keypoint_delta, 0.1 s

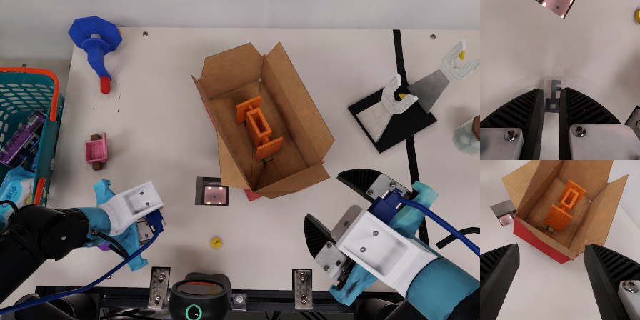R 121 460 71, -43 66 62, 58 -32 75, 61. L -183 662 69, 30 94 16, 48 -1 -87, 13. Camera 700, -1 96 27, 100 1 0

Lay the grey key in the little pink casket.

R500500500503498503498501497 L500497500494500513507500490
